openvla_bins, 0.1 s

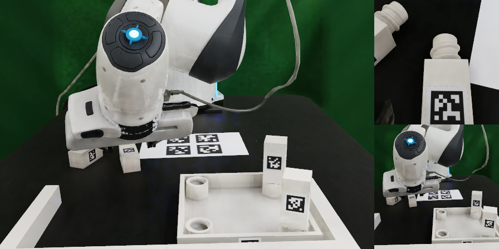R -100 33 659, -15 45 88, 97 -11 22, 60. Camera 283, -3 -95 -31

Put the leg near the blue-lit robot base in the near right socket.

128 129 130 128 128 128 192
